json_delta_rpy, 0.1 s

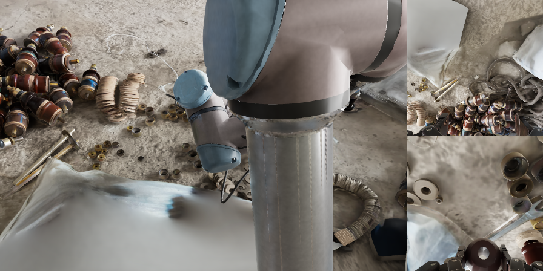R 564 -323 64, 38 -55 -74, 85 53 3, 47. L 366 362 413, 48 -1 -88, -1 100 -2, 88. Camera -118 0 714, 70 -22 -68, -30 -95 0

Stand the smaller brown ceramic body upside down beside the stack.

{"right": {"position": {"x": 7.6, "y": -8.6, "z": 5.8}, "rotation": {"roll": 5.5, "pitch": -0.4, "yaw": -3.6}, "grip": 0.08}}
